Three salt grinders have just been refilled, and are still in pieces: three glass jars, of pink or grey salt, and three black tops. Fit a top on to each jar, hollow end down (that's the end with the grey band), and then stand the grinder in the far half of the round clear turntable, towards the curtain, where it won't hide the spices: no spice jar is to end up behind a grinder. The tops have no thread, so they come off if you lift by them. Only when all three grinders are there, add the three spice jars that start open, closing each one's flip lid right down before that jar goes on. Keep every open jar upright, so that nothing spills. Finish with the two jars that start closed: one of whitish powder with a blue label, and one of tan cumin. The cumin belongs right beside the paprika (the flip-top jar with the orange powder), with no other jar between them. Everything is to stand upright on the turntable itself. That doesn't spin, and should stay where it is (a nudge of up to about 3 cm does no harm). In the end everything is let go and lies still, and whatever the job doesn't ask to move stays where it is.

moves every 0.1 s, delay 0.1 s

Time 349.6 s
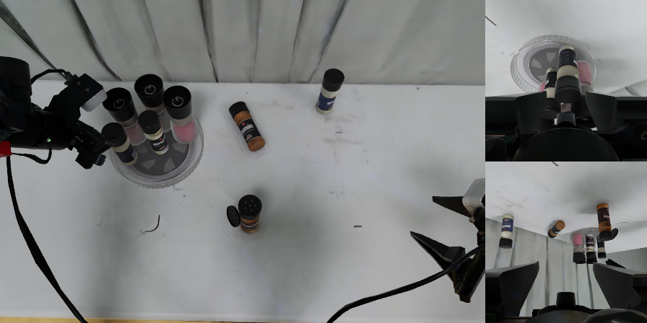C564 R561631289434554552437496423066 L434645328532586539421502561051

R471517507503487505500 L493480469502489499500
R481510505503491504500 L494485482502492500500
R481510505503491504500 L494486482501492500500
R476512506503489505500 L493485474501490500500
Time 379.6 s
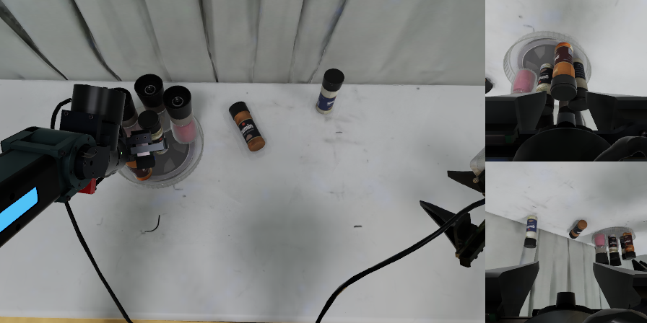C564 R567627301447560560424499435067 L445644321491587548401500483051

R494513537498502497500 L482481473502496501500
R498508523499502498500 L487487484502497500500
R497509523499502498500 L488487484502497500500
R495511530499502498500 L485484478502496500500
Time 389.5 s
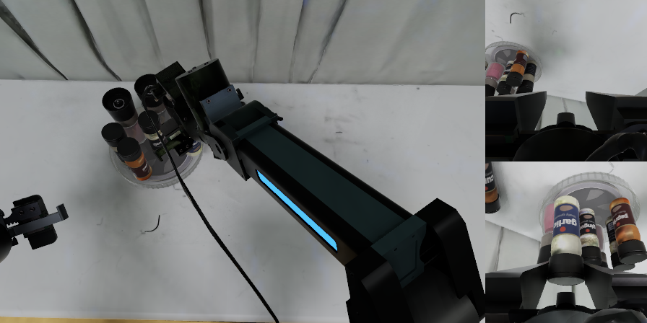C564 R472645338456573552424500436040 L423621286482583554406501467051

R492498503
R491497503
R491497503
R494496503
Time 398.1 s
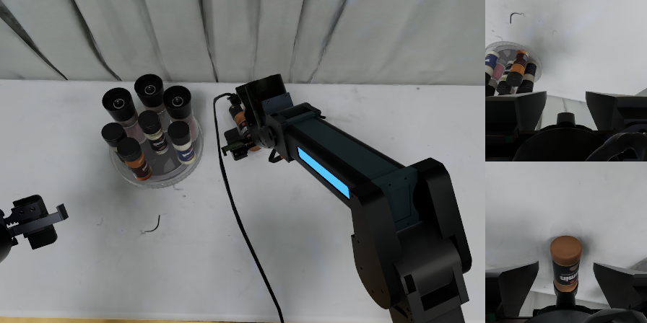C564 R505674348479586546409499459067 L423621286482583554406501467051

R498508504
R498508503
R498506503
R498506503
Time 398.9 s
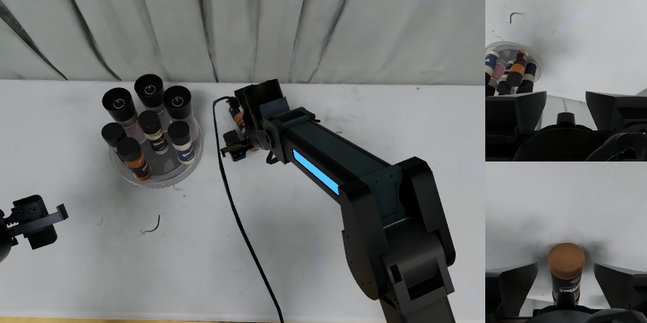C564 R504680349479586546409500459053 L423621286482583554406501467051

R499499501501500500467
R498499501500500500483
R498500501500500500483
R499500500500500500483
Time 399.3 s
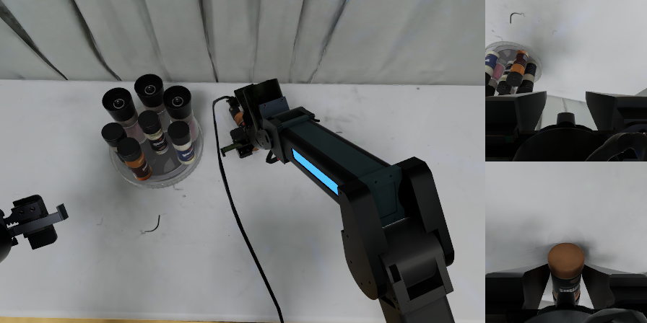C564 R504680350480586546409500459037 L423621286482583554406501467051

hold
hold
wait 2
R499492500 L505499502500502499515
R499485500 L509498504500505497515
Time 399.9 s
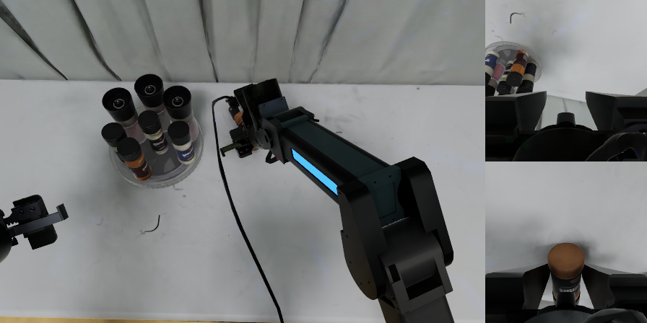C564 R504679350480587546409500459037 L423621286482583554406501467058

R499474493504497502490 L519497509499511494508
R499466488508494505490 L527497512498517492500
R498465483513491507490 L530497512498519491500
R496467480516488509490 L530497511498519491500
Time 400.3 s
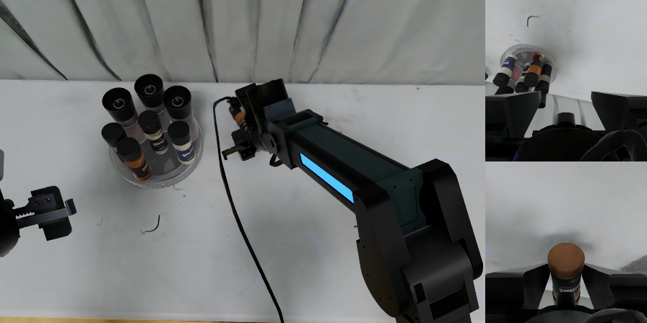C564 R505670343475583550411500455037 L431620290498584554402509483065

R496477489512491506490 L521498507498514494500
R496475490513491507490 L521498507498514494500
R497472482515489508490 L525497509498516492500
R496476487512491506490 L520498507499513493500
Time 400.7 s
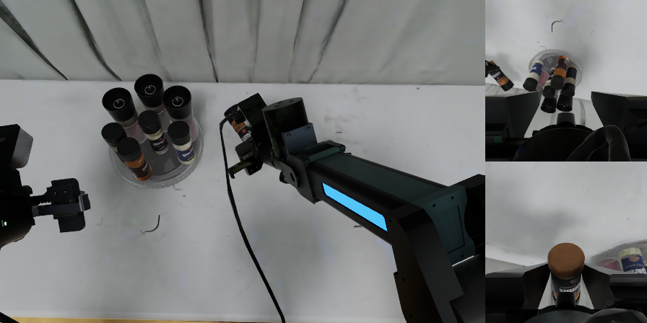C564 R505663335462573557417500444037 L439619294516584551402519500065

R495473488513490507490 L521498506499513493500
R497471481515488507490 L525497508498516493500
R497476486511491506490 L521497507499513494500
R496473487513491507490 L522498506499514493500
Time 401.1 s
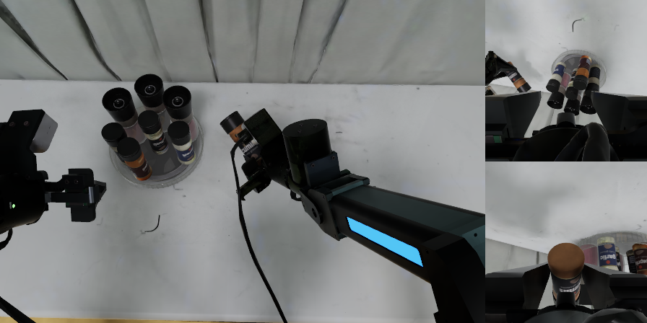C564 R504656329450562561424503435037 L447618297531583547405527515065

R497471480515489508490 L525497508498516492500
R497476484512490506490 L521498506498513493500
R496473485513490506490 L521497505498514493500
R497470479515489507490 L526497507498516492500
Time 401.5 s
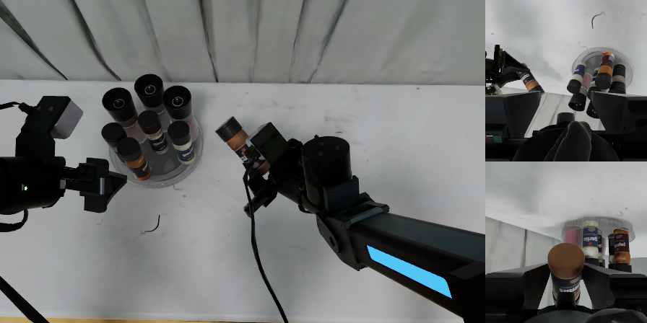C564 R503649321440550563431507428037 L453617300544581539411535529065

R497476484512490506490 L521498505499513493500
R496473484513490507490 L522498504498514493500
R498471477514489508490 L525496507498516492500
R497476482512490506490 L520498504498513493500
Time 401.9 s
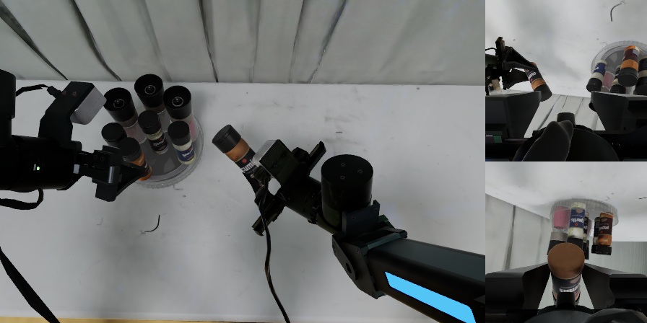C564 R502641313429536560439512421037 L461616304557577529420543542065

R497478488511492505490 L522497503498514492500
R499481487509493504490 L526496507498517491500
R499485490507495503490 L531496509498520489500
R499490497504497502490 L530497506497519489500
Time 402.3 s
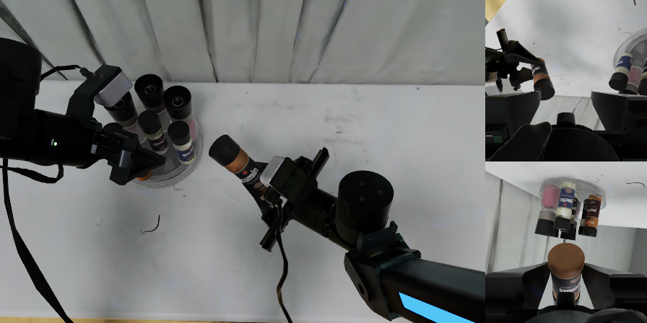C564 R501635309423526558445517418037 L469614308568571517434551555065

R500495500 L521497501497514492500
R500496500 L517498500497511493500
R499495500 L516497501498510494500
R499495500 L516499501498510494500
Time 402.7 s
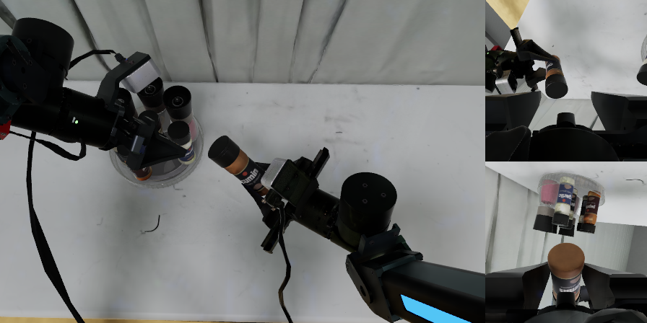C564 R501635309422526557445517418037 L476613310575566505447556563065

R500496500 L514499500498509494500
R500497500 L512499499497508495500
L511499499497506495500
L510499499497506496500
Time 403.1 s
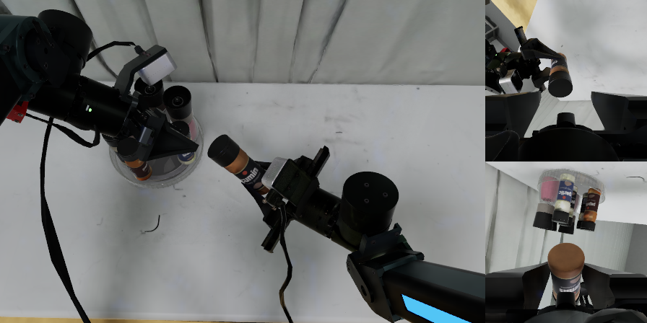C564 R501634309422525557446518418037 L480613311578562498455559568065

L510499499498506495500
L510499498498506496500
L507499498498504497500
L504500497497502497500
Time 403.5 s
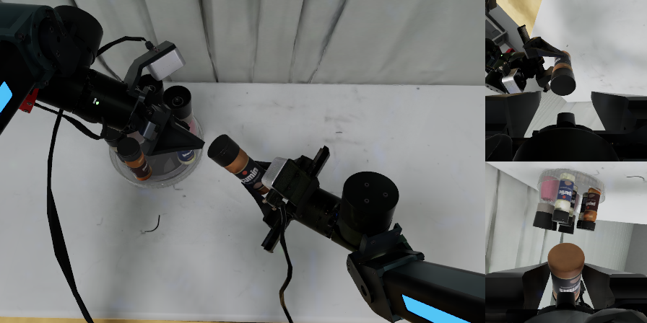C564 R501634309422525557446518418037 L482612312579561493461559570065

L503501497497501497500
L503501497497501498500
L503500498498501498500
L502501498
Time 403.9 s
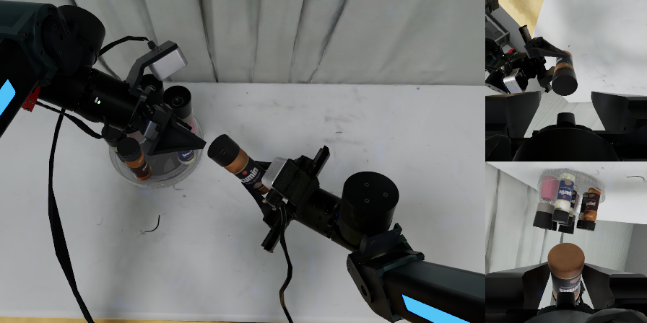C564 R501634309422525557446518418037 L482612312580560492461560570065

L502500498
L501500498
hold
hold
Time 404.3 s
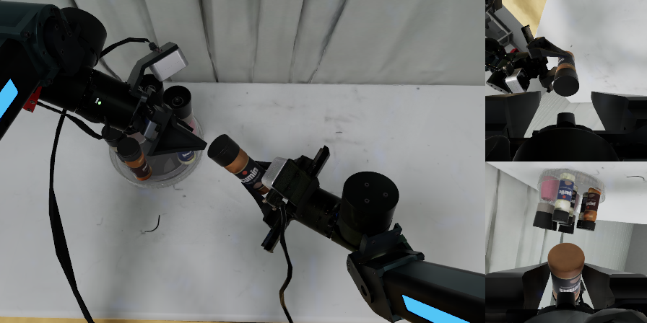C564 R501634309422525557446518418037 L483612312580559491463562569065

hold
L508505500
L515509499
L512507501
L510505501
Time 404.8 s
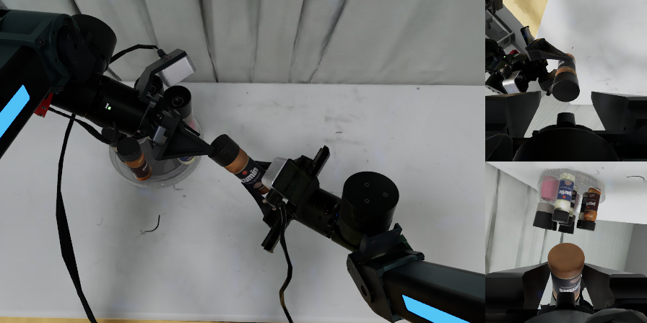C564 R501634309422525557446518418037 L487616311580558489464563569065

L508504502
L509504501
L509502501
L507501501
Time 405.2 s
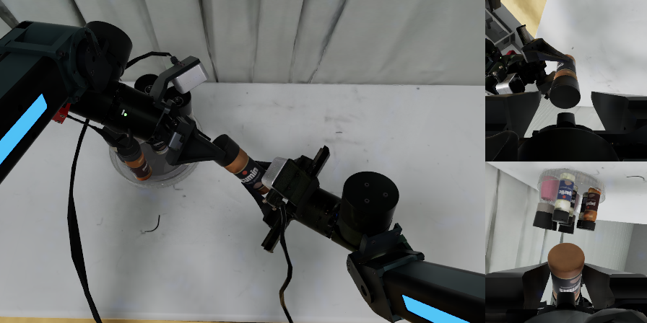C564 R501634309422525557446518418037 L490618310581558489463563568065

L506501501
L505502502
L506502502
L504500501
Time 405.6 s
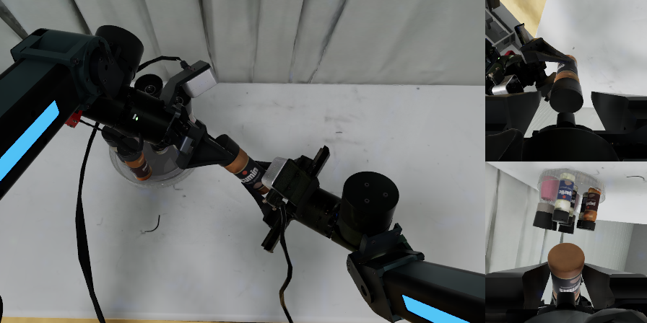C564 R501634309422525557446518418037 L492620310581558490463563568065

L502499501501499500460
L500498502501499500460
L499497502501499500467
L500497502501499500479
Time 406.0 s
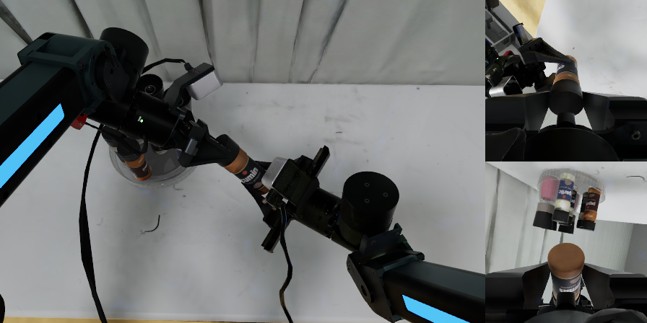C564 R501634309422524557446518418037 L493620310581558490463563568040

L500497502501499500479
L500497502501499500479
L500498501
hold
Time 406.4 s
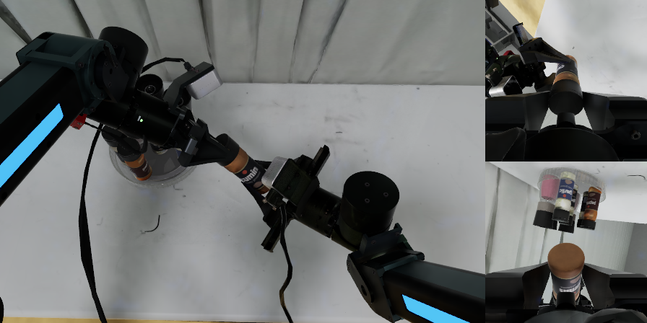C564 R501633309422524557446518418037 L493620310581558490463563569040

hold
R500502500
hold
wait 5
R501501500500500500520
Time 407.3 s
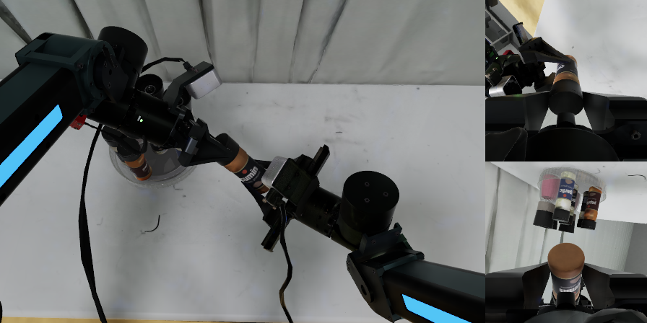C564 R501633309422524557446518418037 L493620310581558491462563568040

R500501499500500500520
R500501500500500500514
R500498501
R500498501
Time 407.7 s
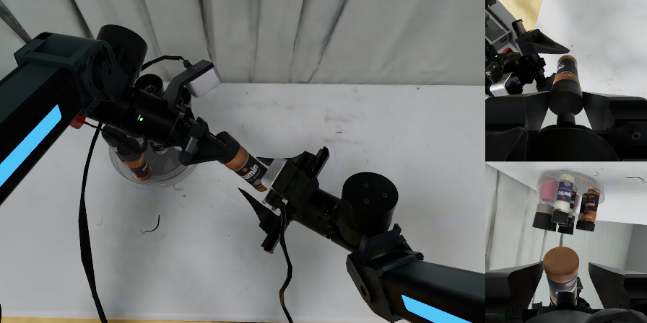C564 R501634308422525557446518418055 L493620311581558492462562569040

R500498501
hold
R505496497
R510495494
R520493487499501500500
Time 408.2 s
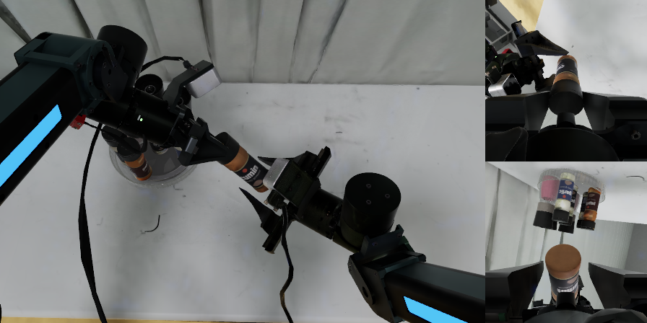C564 R503633308422524557446519418055 L493620311581558491462562569040

R527492482498501499500
R518495488
R520499490495501497500
R529500488492503495500
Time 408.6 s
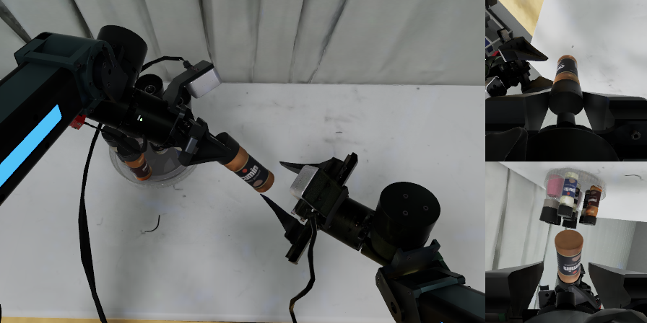C564 R511629303423526558444518419055 L493620310581558491462562569040

R528499489492503495500
R528502489490503494500 L498498501
R532502488488504493500 L497497501
R532501489489505493500 L496497502
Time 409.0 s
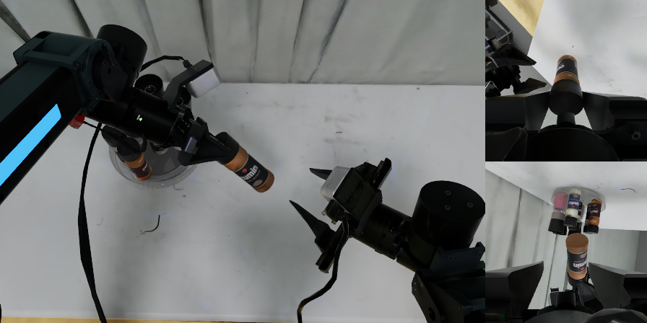C564 R524627300429537560440514421055 L492619311581558491463562569040

R532502488488505493500 L492496500500501501490
R534501487488505493500 L489495499
R532500488489504494500 L488496498500501502490
R532500487488504494500 L484499492503503506490
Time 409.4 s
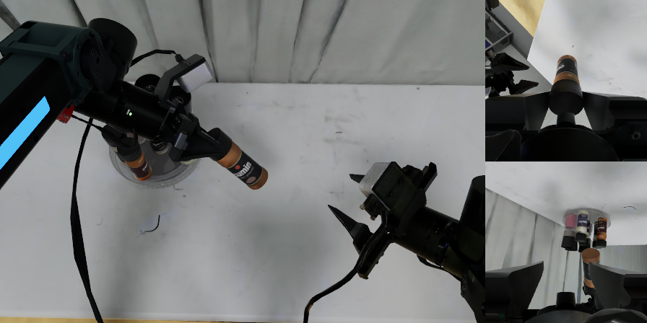C564 R537626296438551560435510424055 L489616311580559491463562570040

R534499487488504494500 L480502486505504509490
R531498487489504494500 L478502484506504510490
R531499486489504494500 L477506491507505511490
R534498486488505493500 L476512496507506512490
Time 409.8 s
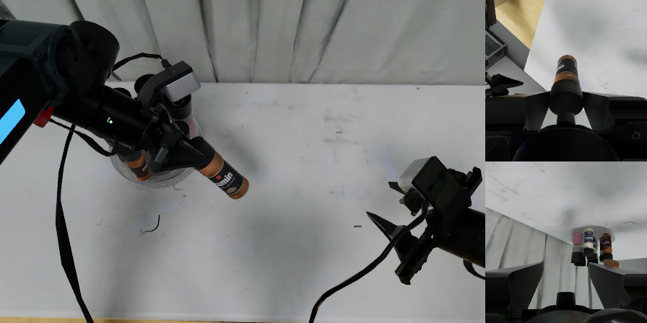C564 R550624293446563556431505428055 L482616306574567491462552576040

R532499488489505493500 L476514498507506512490
R532499487488505493500 L476517504507506512490
R535499486488505493500 L475520509507507512490
R532498487489504493500 L476520511507506512490
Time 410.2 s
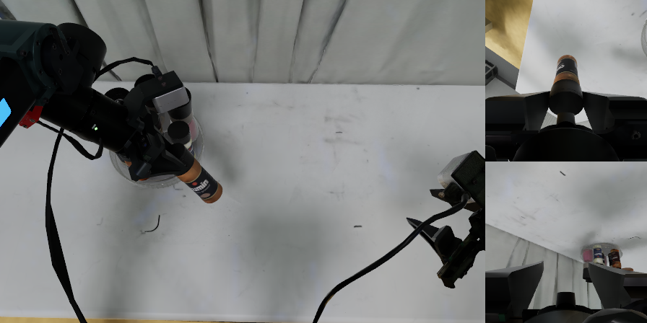C564 R564623289456574551426503433055 L474622308563577492462539584040

R526499488490503495500 L474524512507506513490
R522499489491503496500 L473525515508507514490
R515500491493502497500 L478521513507506512490
R506501494496501499500 L480522516507506512490
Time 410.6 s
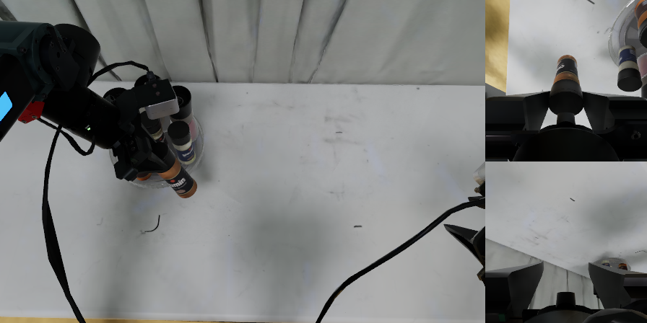C564 R573622286463581545423501436055 L466630312551586495464526590040

R500501496 L482523520508507513490
R499500497 L484521517506505511490
R499500497 L489517517506505510490
R499500497 L493515518505504509490
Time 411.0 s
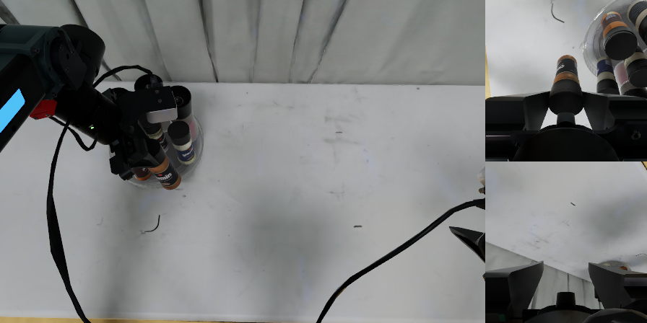C564 R574622286464582544423500436055 L461637318540592498469515594040

R499500497 L494515517505504509490
L495513514504503508490
L495510511503503507490
L496507507502501505490
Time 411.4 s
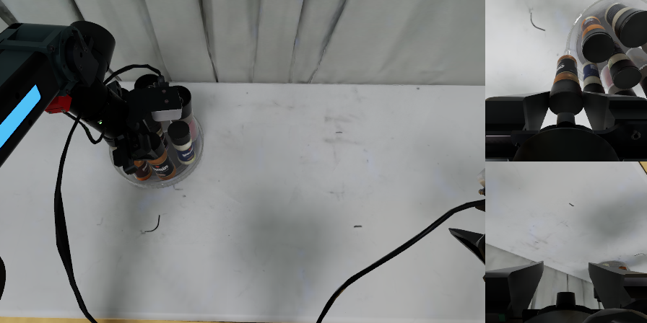C564 R573622285463582544423500436055 L460641323532595502473507596040

L496507506501501504490
L496507506501501504490
L497508507501501504490
L497508507502501505490
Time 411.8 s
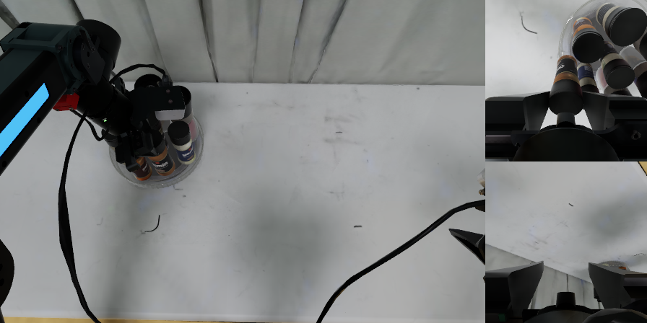C564 R573622285463582544423499436055 L459642325530595503475505597040

L497508507502501505490
L497507506502501504490
L497505503
L497503502
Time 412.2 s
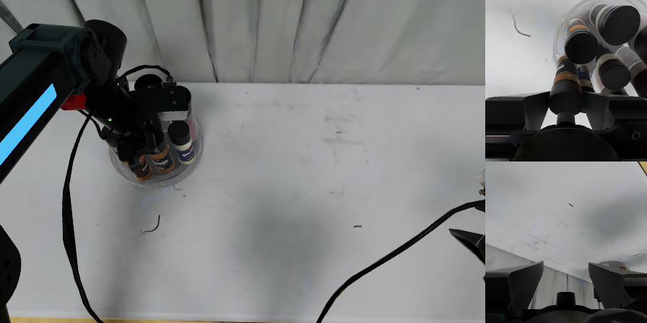C564 R573622285463582544423499436055 L459644327527596505476502597040

L497503501
L497503501
L497504500
L498503500
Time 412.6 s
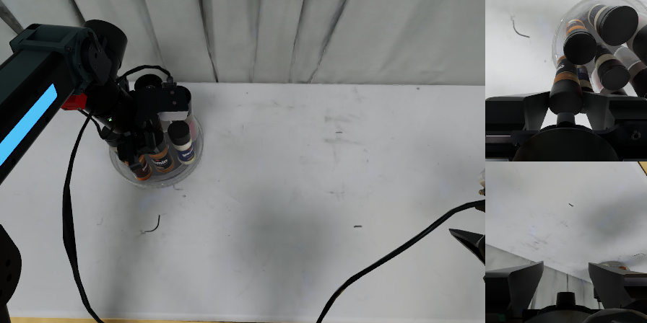C564 R573622285463582544423499436055 L459644327526596505476501597040

L499502500
hold
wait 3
L500503500
L499506500499500500490
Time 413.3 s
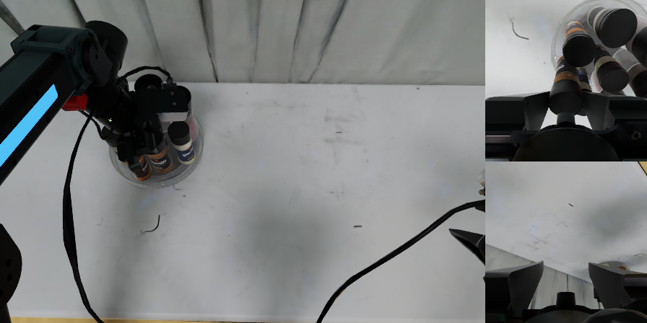C564 R573622285463582544423499436055 L459645327526597505476501597040

L499508500498500499490
L499507500
L500505501
L501505501
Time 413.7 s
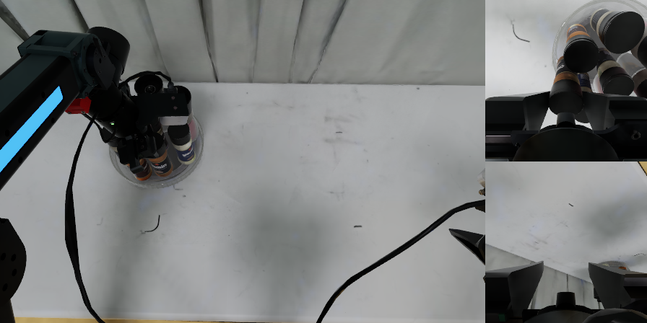C564 R573622285463582544423499436055 L458648327525597503476503597040

L501507500
L501507500
L501504501
L501504501
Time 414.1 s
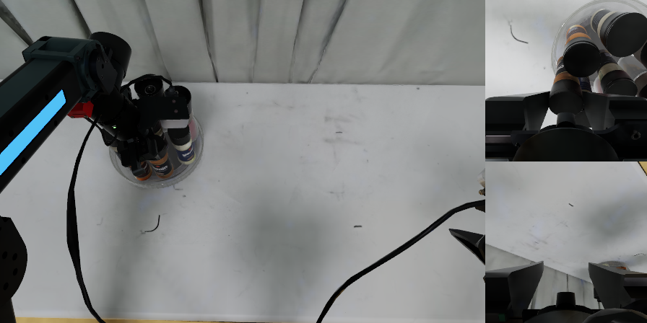C564 R573622285463582544423499436055 L458650327525597503476503597040

L501506500
L501507500
L501507500
L501504501
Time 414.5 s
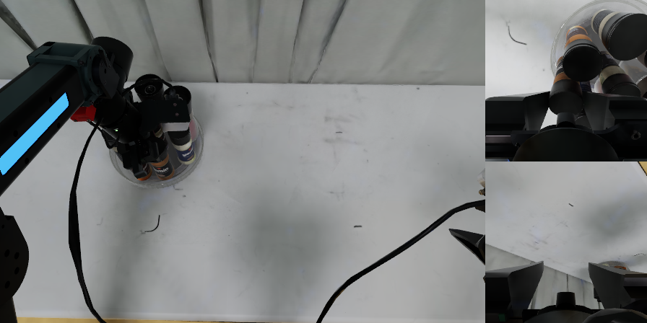C564 R573622285463582544423499436055 L458653327525597503476503597040

L501504500
L501505500
L501504500
hold
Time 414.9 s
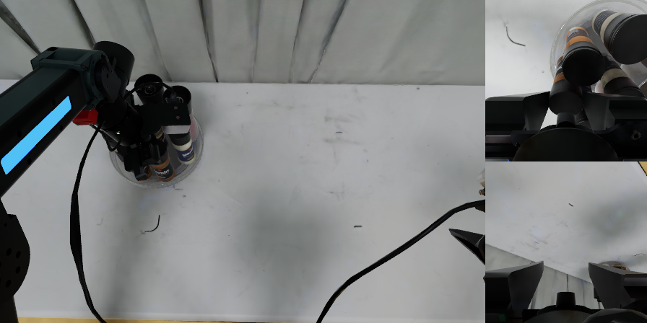C564 R573622285463582544423499436055 L458655327525597503476503597040

L501499500500500499514
L501499500500500499512
L501499500500500499508
hold
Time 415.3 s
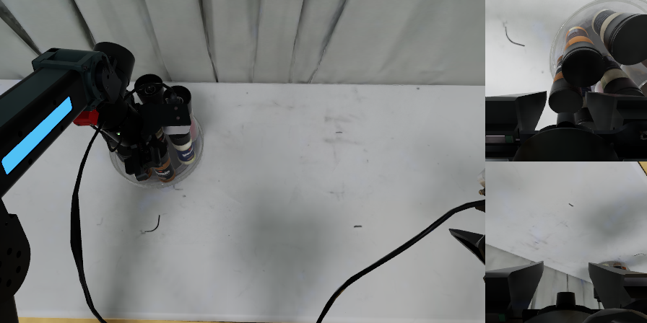C564 R573622285463582544423499436055 L458655327526597503476503597051

hold
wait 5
L499494499
L497488499
L493475494500498500500
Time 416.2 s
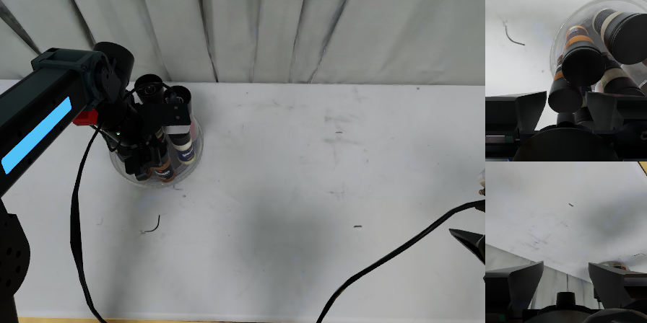C564 R573622285463582544423499436055 L458654327526596503476503597051

L490464490500496500500
L485458481500490500500
L481460474500486500500
L478471470499485501500
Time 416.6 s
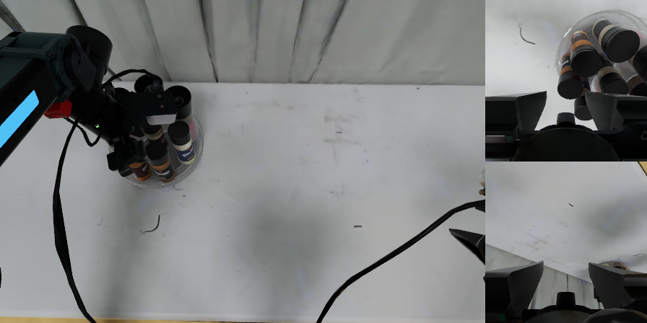C564 R573622285463582544423499436055 L453639321526596507466502594051

L477481470499487501500
L478488473499488501500
L477487474500488502500
L477487473501488502500
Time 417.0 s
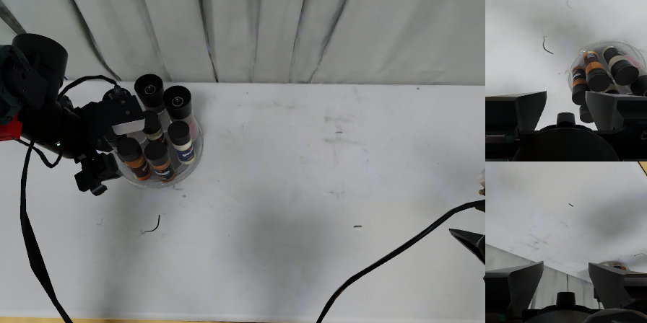C564 R573622285463582544423499436055 L445633310525596510451504587051

L477487474501489502500
L477487475501489502500
L477487473501489502500
L477488473500489502500
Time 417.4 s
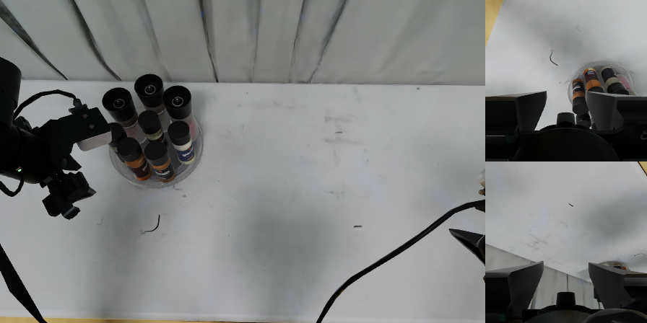C564 R573622285463582544423499436055 L437628300523596515439502580051

L479489474500489502500
L481490476500491501500
L484491480500492501500
L487493484499494501500
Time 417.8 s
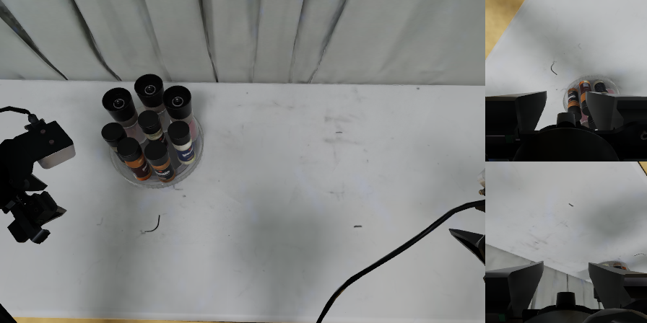C564 R573622285463582544423499436055 L430624292520596518430501571051

L491495486499495501500
L494496490500497501500
L494496492500497501500
L494497492
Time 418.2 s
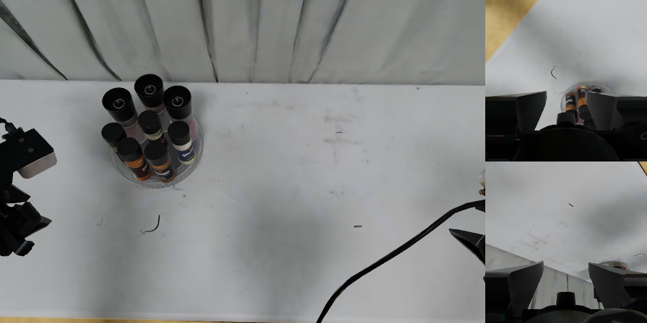C564 R573622285463582544423499436055 L427623289520596519427502568051

L494497492500497501500
L495496492
L495496492500497501500
L495497492
